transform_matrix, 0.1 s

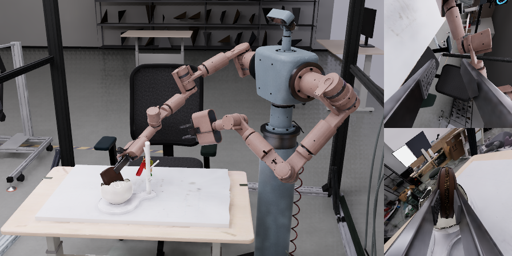R 770 -58 129, 73 59 -35, 40 -78 -47, 18. L 435 -111 247, 49 -80 -36, 18 -31 93, 42. Camera 1022 1619 933, -32 -88 -34, -94 34 0
right matrix: 0.555 0.404 0.727 0.770 -0.202 -0.782 0.589 -0.058 0.807 -0.474 -0.352 0.129; gripper: 0.018
left matrix: 0.856 0.180 0.485 0.435 0.517 -0.312 -0.797 -0.111 0.008 0.933 -0.360 0.247; gripper: 0.042

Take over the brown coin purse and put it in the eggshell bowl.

right matrix: 0.554 0.404 0.728 0.770 -0.202 -0.783 0.588 -0.056 0.807 -0.473 -0.353 0.126; gripper: 0.012
left matrix: 0.856 0.181 0.484 0.433 0.517 -0.308 -0.799 -0.114 0.004 0.934 -0.358 0.247
